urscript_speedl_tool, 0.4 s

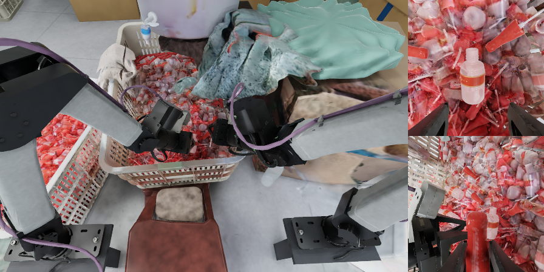R 44 484 357, -52 59 62, 84 50 23, 18. L -42 582 372, 43 79 43, 89 -29 -35, 49. Camera 912, 3 82 56, 100 -3 0

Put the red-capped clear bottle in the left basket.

speedl(in_tool([0.001, -0.003, 0.001, 0.01, 0.00, 0.01]), a=5) # right
rq_move(255) # right
speedl(in_tool([-0.014, -0.008, 0.071, 0.00, 0.04, 0.02]), a=5) # left
rq_move(113) # left
